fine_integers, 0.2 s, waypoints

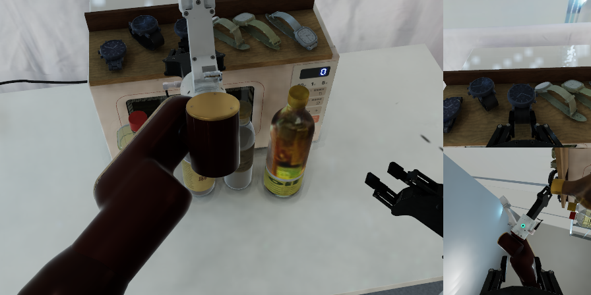R 439 -208 260, 48 74 47, 29 37 -88, 41. L 701 35 313, 95 -1 -32, -1 -100 -2, 21. Camera 110 90 833, 59 -11 -80, -18 -98 0
43897,-20818,26016,-10588,2895,-5584,4065,70134,3508,31266,-25463,409,-18198,2117

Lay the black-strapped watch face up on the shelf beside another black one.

43905,-20835,26031,-10592,2891,-5586,4082,70138,3612,30668,-25449,438,-18180,0
